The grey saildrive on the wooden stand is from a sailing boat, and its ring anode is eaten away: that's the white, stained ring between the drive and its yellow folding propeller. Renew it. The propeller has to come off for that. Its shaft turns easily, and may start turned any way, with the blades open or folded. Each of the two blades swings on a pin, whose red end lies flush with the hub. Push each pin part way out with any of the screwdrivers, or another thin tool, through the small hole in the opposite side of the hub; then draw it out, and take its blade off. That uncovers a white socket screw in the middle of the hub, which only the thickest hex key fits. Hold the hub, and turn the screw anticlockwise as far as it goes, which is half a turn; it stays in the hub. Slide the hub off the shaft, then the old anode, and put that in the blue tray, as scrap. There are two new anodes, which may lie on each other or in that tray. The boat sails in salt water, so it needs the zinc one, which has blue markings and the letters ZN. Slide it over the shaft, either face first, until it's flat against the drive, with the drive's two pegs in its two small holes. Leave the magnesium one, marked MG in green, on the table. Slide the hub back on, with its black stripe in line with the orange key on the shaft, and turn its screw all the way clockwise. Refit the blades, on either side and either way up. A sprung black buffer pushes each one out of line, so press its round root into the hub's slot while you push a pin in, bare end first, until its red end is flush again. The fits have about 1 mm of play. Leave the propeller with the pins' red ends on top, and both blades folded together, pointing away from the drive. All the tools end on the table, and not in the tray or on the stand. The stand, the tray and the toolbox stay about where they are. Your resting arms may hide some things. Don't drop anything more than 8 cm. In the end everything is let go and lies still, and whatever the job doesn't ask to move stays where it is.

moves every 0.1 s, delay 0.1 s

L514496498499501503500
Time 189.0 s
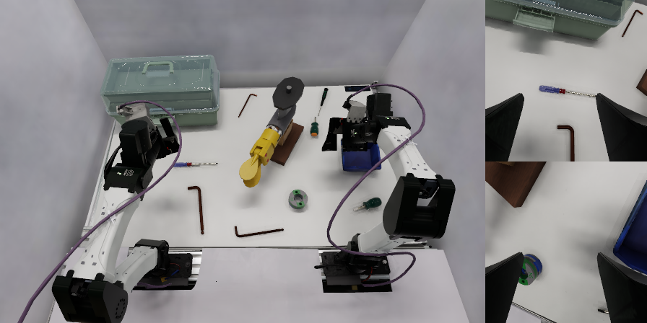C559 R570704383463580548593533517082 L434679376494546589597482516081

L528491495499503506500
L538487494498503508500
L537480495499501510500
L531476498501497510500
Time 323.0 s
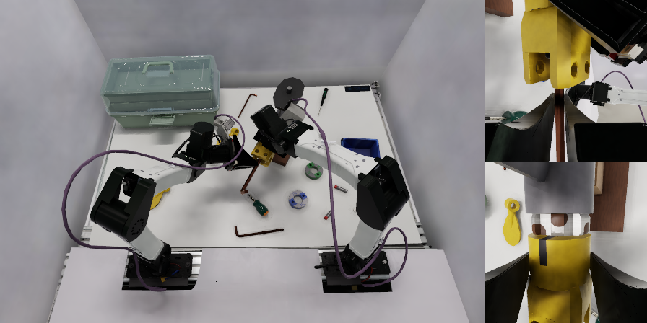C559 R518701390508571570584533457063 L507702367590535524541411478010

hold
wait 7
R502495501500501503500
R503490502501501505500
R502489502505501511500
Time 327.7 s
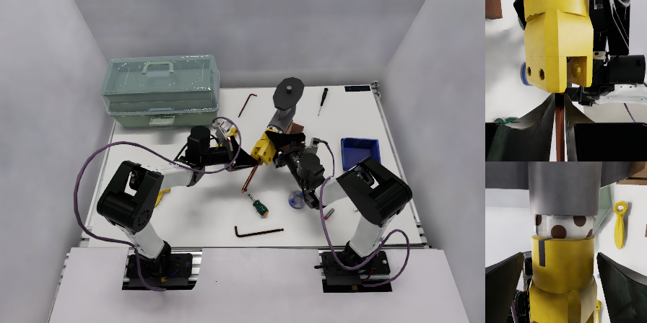C559 R519697390463506593512599498081 L508702367595521523525404485010

R499493502489502475500 L500500500497501496492
R500492502489502474500 L500500500498501498492
R500492500490502474500
R501491499490502473500
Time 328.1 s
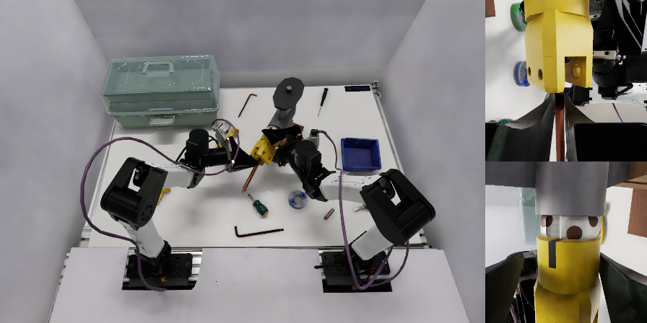C559 R518698390466526590533593486082 L508702367595520523523404487010

R502493498492502476500
R503495498493502479500
R504496498494502482500
R504498498494502482500
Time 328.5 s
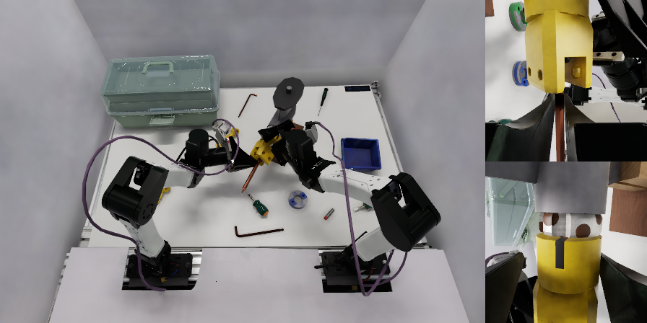C559 R516699390472540587550584478082 L508702368596519522522403487010

R505497497492502479500
R505497497491502476500
R506497498489502474500
R506497498489502472500
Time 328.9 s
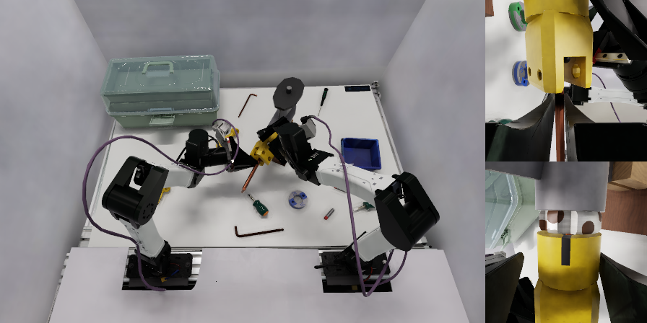C559 R516699390480552583563571470082 L508702368596518522522403487010

R507495497489501472500
R508494496490501472500
R509492496490501472500
R510491496491501471500
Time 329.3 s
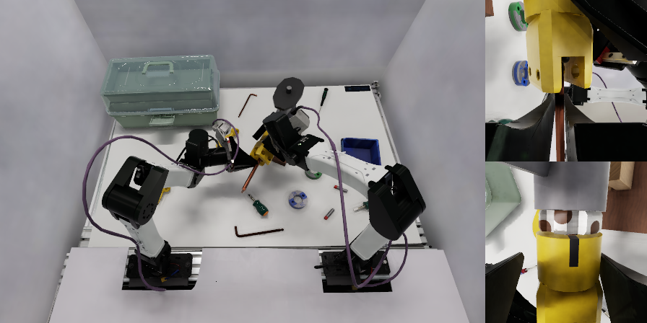C559 R515700390493565575578551463082 L507702368596518522522403487010

R510490496491502472500
R510488496492502472500
R510486496492502473500
R509484496492502474500
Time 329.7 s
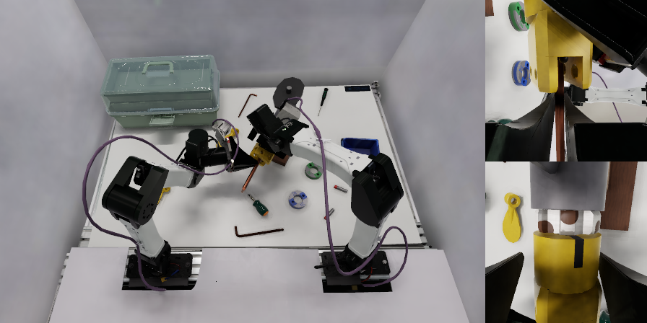C559 R516703390509574567586528458082 L507702368596518522521403488010

R508481496494502475500
R507478495495503477500
R507480496499502484500
R508484496501502490500
